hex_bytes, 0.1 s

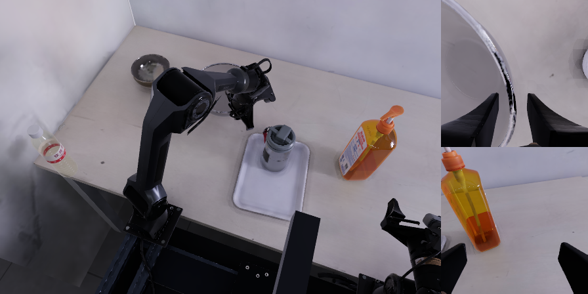R 439 680 241, 29 34 90, 93 13 -35, 100. L 51 776 606, -14 94 30, 31 33 -89, 32. Camera 851, 0 85 52, 100 0 0

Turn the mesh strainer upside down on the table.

8008008008008008000008047FF82D800800800B29
